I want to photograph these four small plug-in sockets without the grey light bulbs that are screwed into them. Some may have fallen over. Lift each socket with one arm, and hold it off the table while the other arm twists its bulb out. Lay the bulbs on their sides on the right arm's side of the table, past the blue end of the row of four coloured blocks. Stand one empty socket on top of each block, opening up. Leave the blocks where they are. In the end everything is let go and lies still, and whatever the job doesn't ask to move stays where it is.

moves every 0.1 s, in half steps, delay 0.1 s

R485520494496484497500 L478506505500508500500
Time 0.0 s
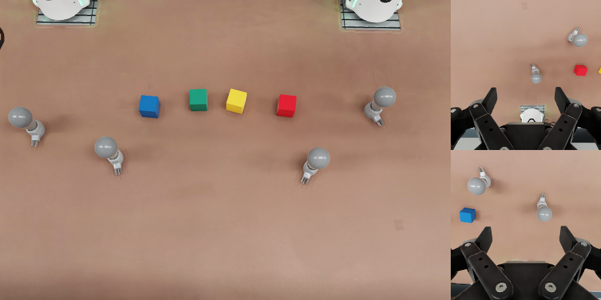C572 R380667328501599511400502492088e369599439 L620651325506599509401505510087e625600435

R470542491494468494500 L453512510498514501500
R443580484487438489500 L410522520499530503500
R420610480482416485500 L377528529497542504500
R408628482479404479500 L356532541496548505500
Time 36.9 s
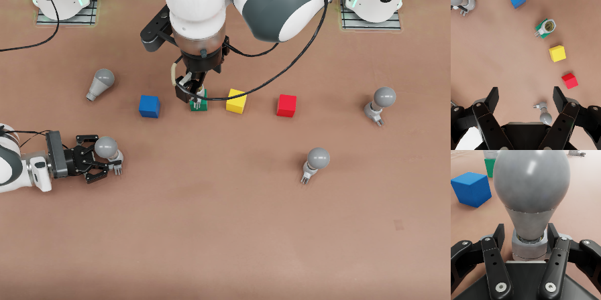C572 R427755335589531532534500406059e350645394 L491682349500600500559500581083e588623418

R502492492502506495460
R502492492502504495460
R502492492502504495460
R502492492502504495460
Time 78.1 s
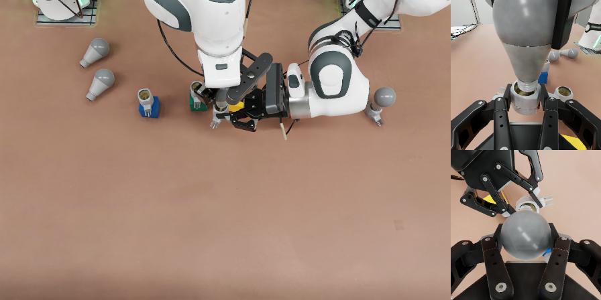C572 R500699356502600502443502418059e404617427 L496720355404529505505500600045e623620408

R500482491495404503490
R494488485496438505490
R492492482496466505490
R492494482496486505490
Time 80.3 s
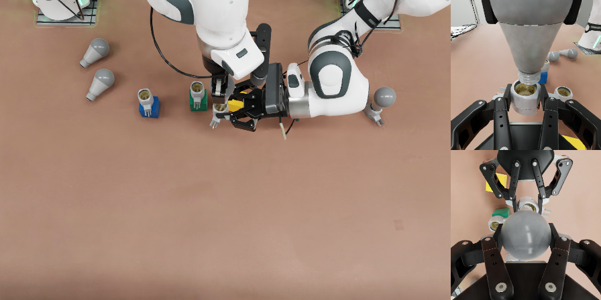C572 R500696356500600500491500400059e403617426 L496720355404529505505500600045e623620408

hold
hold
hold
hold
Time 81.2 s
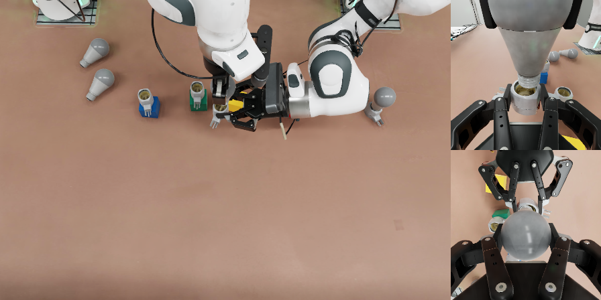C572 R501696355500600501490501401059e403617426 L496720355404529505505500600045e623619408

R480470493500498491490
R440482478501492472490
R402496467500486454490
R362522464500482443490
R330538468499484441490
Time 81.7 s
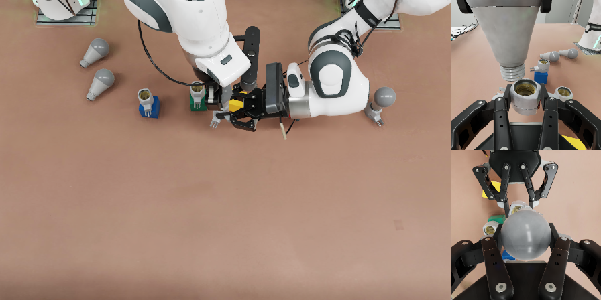C572 R497694349515599501494502400059e396613427 L496720355404529505505500600045e623619408

R317550475499486441490 L512506521500506500490
R324554479497488440490 L520510539500510500490
R332554476496488443490 L539516574500520500490
R338554468494490444490 L555518600499528503490
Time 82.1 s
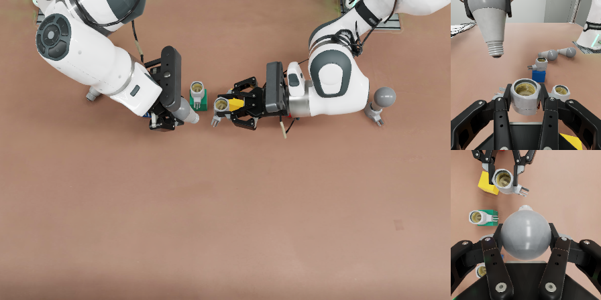C572 R474701342546588508505506400059e380604431 L497721358405530507507499600045e623619408

R344552463494490448490 L565524610499532503490
R348550461497490449490 L568532611498532501490
R352548456501490452490 L554548589496526502490
R357550449502490451490 L538562566495520503490
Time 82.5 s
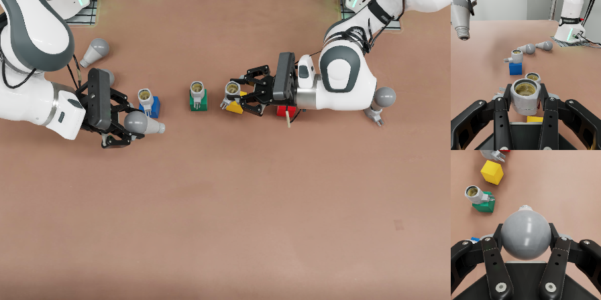C572 R450709337567573513515504401059e371604429 L505726372407530520520497598045e626617410

R360552440503490452490 L520564539496512505490
R364552431503488452490 L504564520497510506490
R370554426503490455490 L492554511498508508490
R372556425502490458490 L485546506498506508490
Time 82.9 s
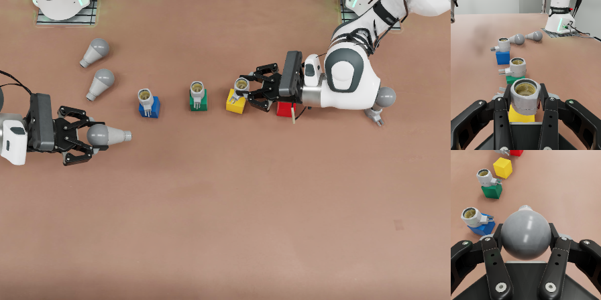C572 R430716333578559521522505403059e361610419 L511734378408532524525498597045e627618409

R377568431502488462490 L481532499496506509490
R380576436502486467490 L478522494496504509490e510542465
R401590445502488474490 L479516491495504507490e512538468
R418602451499490478490 L479512491495504507490
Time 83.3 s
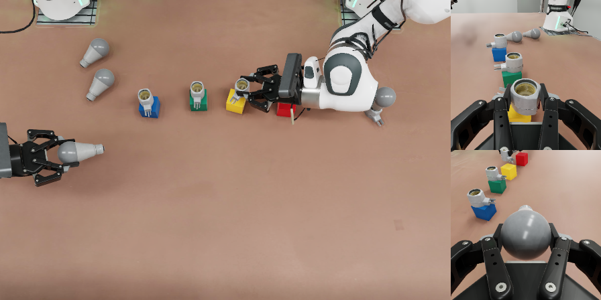C572 R408725324587539529530503405059e347629404 L511738380409531525526497597045e627621407

R450612464497494486490 L479510491495504507490
R472616474495496491490 L482506492496502509490
R489604483495498496490 L482506492498502508490
R495590491 L484506491498502508490
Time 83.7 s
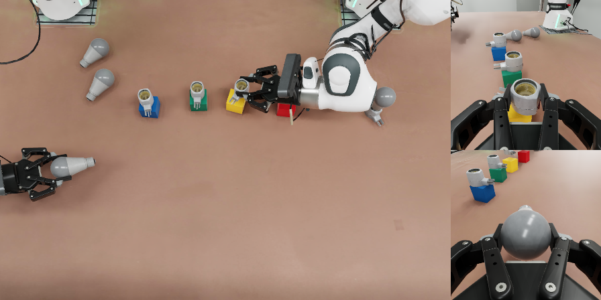C572 R400741320590532531532502405059e341647395 L511738380409532526526498596045e627621406

R498566492494498501490 L484506491498502508490
R499550494495498503490 L484506491498502508490e524538469
R497532495493498504490 L484506491498502508490e524538469
R495522496493498504490 L484506491498502508490
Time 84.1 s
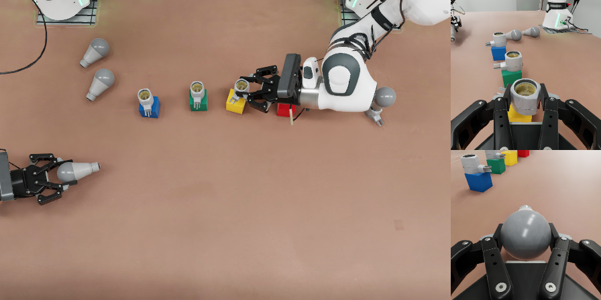C572 R400750319590530531532502405059e340656393 L511739380409533526527498596045e627621406

R495516496493498504490 L484506491499502510490
R495514498493498504490 L484506491499502510490
R496516500495498503490 L482504492499502510490
R496516502495498503490 L482504492499502510490
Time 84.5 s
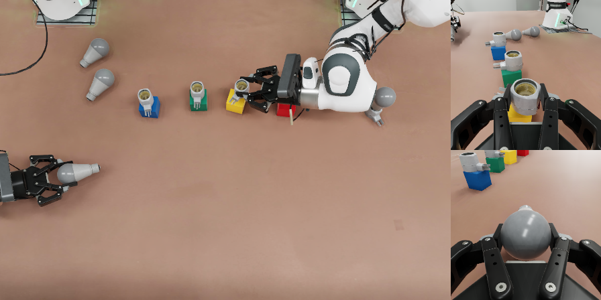C572 R400750319590530531532502405059e341657393 L511739380409532526527498596045e629622405

R496516502495498503490 L483502489498502508490
R496516502495498503490 L485504490498500508490
R496516502495498503490 L487506493499500507490
R496516502495498503490 L489506497499500507490
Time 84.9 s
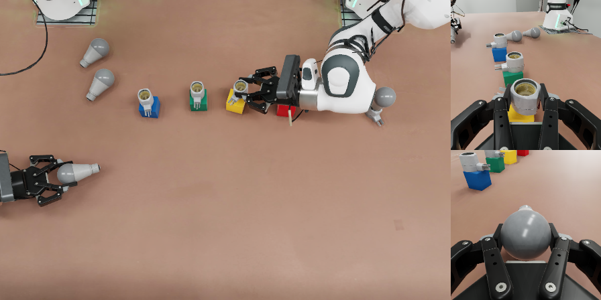C572 R400750319590530531532502405059e341657393 L510739380409532526527499596045e629623405

R498516501 L489506497499500507490
R500512500 L489506497499502507490
R501506497 L489506497499502507490
R500502496 L489506497499502507490
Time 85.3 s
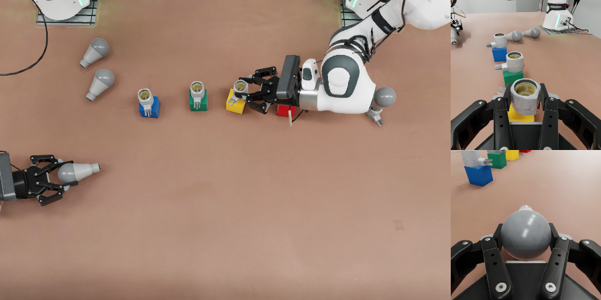C572 R400752319589532532534501406059e341657392 L510739380409531526527499596045e629623405

R497502495 L489506497499500507490
R498502496 L489506497499500507490
R498502496 L489506497498500505490
L492504498
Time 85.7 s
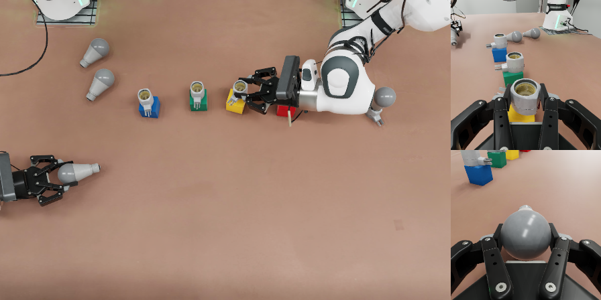C572 R399752319589532532534500406059e342657392 L510739379408531526527499596045e629624404

L492502498
L492502498
L494502497
L495504498
L495504498
L495504498
R503500496 L495504498
L495504498
L495504498
L495502498
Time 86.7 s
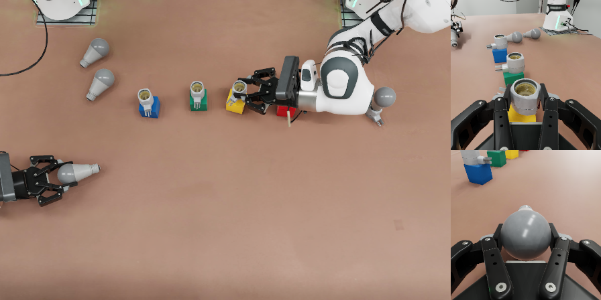C572 R399752319589533532534500406059e342657392 L509739379408530526527500596045e630625403

hold
hold
hold
hold
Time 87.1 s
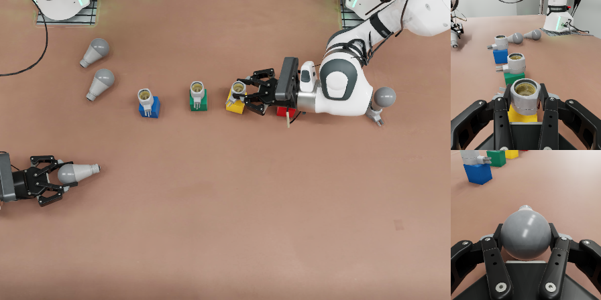C572 R399752319589533532534500406059e342657392 L509739379408529526527500596045e630626402

hold
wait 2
R503508501 L503510501
R506516499 L503518501
R506518499 L501522502
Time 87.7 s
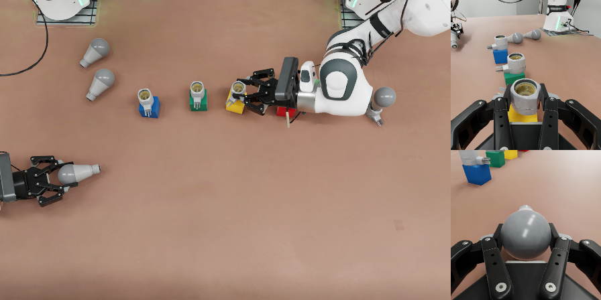C572 R400752319589532531533500406059e342657392 L509740379408529526527500596045e630627402

R506516499 L501522502
R505510497500500500519 L500518500501500502527
R502504495500500500519 L499514498501500502527e507518487
R500500496498500501519 L501510497500500500527e506514490
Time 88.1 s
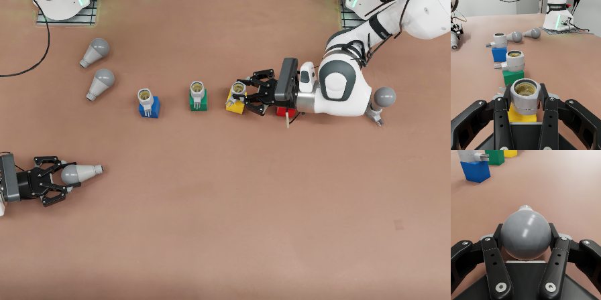C572 R401755319589532531533500406061e342658392 L509741380408529526527500596049e631628401

R499498494498500501514 L501508497500500500520
R500498496 L499504498500500500507
hold
hold
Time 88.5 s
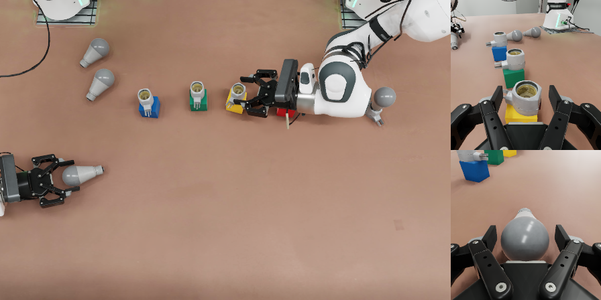C572 R401755319589532531533500405077e342658392 L509742379408529526527501596072e631629400

hold
L500504500
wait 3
R493476499 L508478498
R487450498 L516452496
R489402497500500504500 L535404492
R491360500500502509500 L553366493
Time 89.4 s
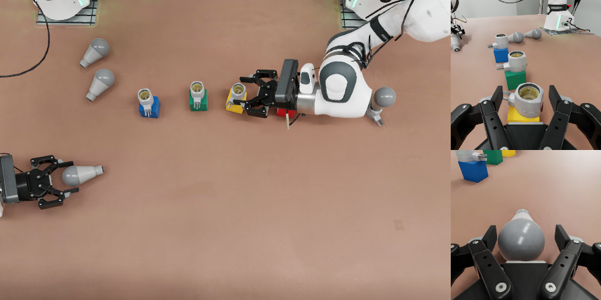C572 R400753317589533530533499405077e343656392 L509740378407528525527501596072e633628402

R526346513501508527500 L594358501503500494500
R563350531500512541500 L629368511503500489500
R601378550497516557500 L663408522501498486500
R624402564496518564500 L682442527502494483500
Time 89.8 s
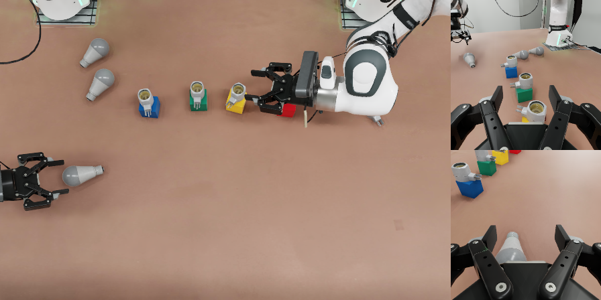C572 R404733312586544526529498404077e347640398 L518719372406522524525503597072e639616412

R630424574497522568500 L687474529502492483500
R622436576497524568500 L685490528503492485500
R611444576498532567500 L680498524505492488500
R599448571502538565500 L679498518504490491500
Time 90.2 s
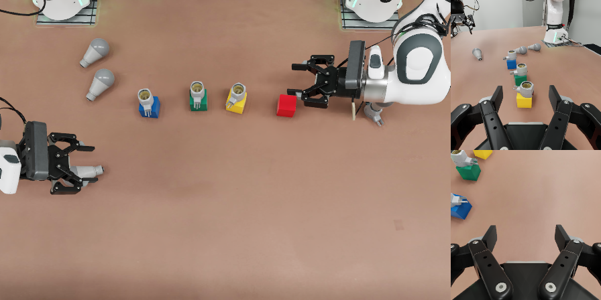C572 R428719317571569515519502402077e364616412 L545713372406526520522502598072e641604429

R594448567507552562500 L676496512502490492500
R591448562510560556500 L673494512501488493500
R555464545508548539500 L618492515499492494500
R547468540510554531500 L615490514500492496500
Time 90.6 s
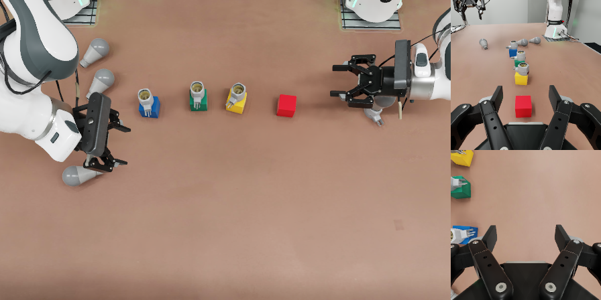C572 R445711324552586504496507400077e374606426 L569714371405527516517500599072e644602435

R514484525508544523500 L570490519499498494500
R521482525512554525500 L595488514499496494500
R514484522510546522500 L570484511
R533476527512560521500 L601480506498494496500
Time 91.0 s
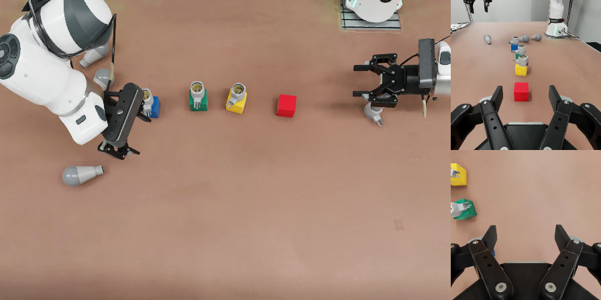C572 R456705329540592497469511406077e379604432 L585716372405527513513499599072e648602437

R526476522509550516500 L576478506
R538468523509560516500 L604478502496494497500
R525472516508550514500 L574478502
R533470518509564513500 L600480499497496499500
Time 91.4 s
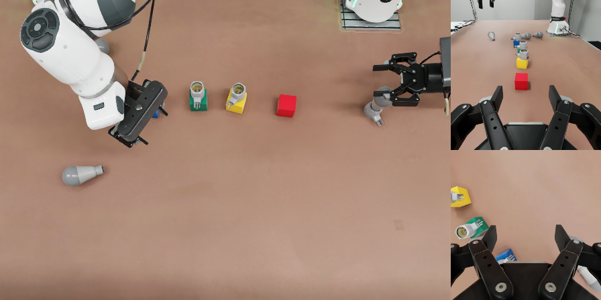C572 R464702333532594493443513419077e382603435 L598716372405528510510499600072e651602439

R519476514509552511500 L572480502
R527472519511566512500 L599482498498496501500
R513478516510552510500 L570484498
R528472521514570513500 L591506495499494503500
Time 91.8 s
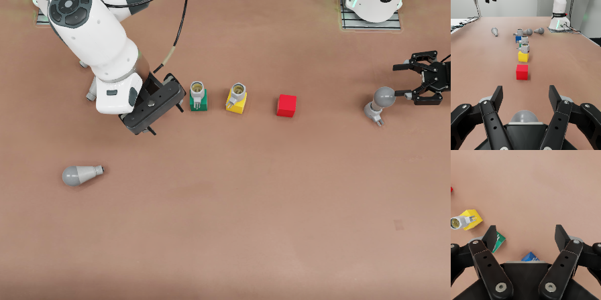C572 R471699336527596489422515440077e384603436 L612715372405531507508500600072e654603441

R536468524516584512500 L609528495500494504500
R529474516513572511500 L586524494499496507500
R544472517513580511505 L566562491498496508500
R550474516517592514505 L544598492499496510500
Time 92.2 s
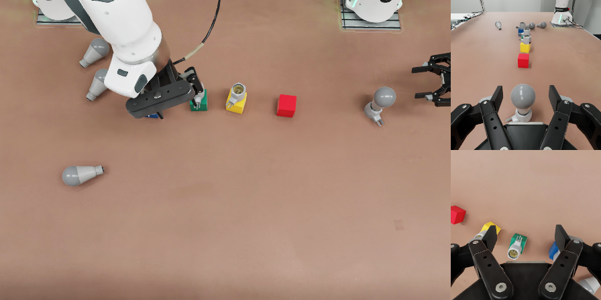C572 R477693341520597489405517473077e387603437 L626720372405532504504499600072e661606440

R560472517519606514506 L516634491499498507500e605594454
R571468518519612514500 L493654492499500507500e608610447
R575466516518614515500 L481642490499500507500
R575466511518616515500 L478622489499500507500
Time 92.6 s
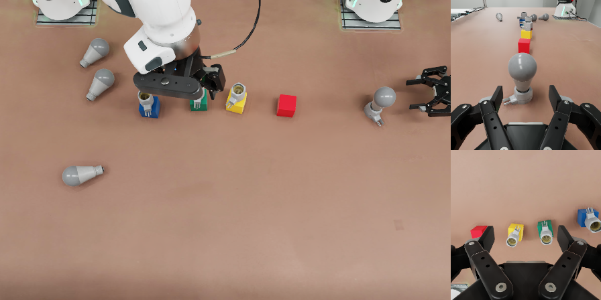C572 R486689347513599492403514519083e392605436 L629737372405532503503500600072e673616436

R564472504515604515500 L484586491
R555476497512592514500 L491560491e537556484
R537486489509570511500 L500530496e523530496
R527490487506552511500 L504508495
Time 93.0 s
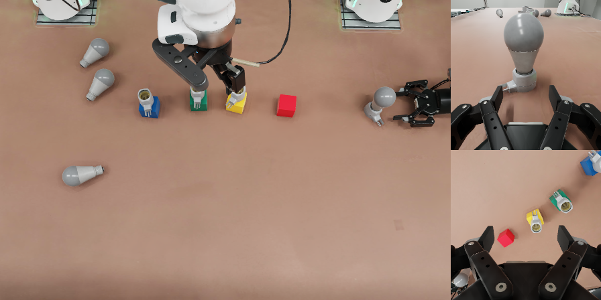C572 R497683353505600498427505568083e403613432 L625754372404528502502500600072e684630431

R512494484504532507500 L507494496
R504496486501520506500 L507490501
R496498489500512504500 L505492502
R492498490500510504500 L504492503
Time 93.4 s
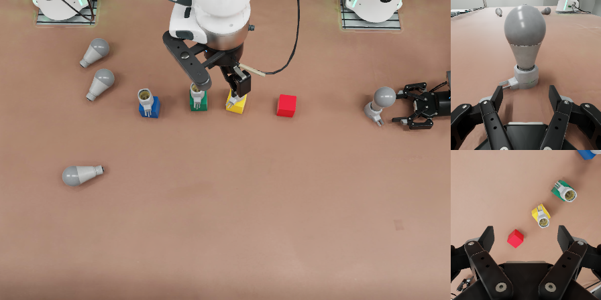C572 R502682353502600500440501580083e409619429 L625756371404528502503502600072e686633431

R490498494500508504500 L504492503
R490500494500508504500 L504492503
R491500496500508504500 L504492503
R491500496500508504500 L505492504
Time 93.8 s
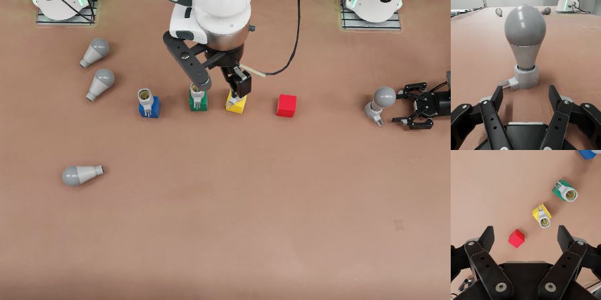C572 R502682352502600500441502581083e409619429 L625756371404528502503502600072e686633431

R491500496500508504500 L505492504
R490500494500508504500 L503492505
R490500494500508504500 L502492504
R493500495500506504500 L502492504
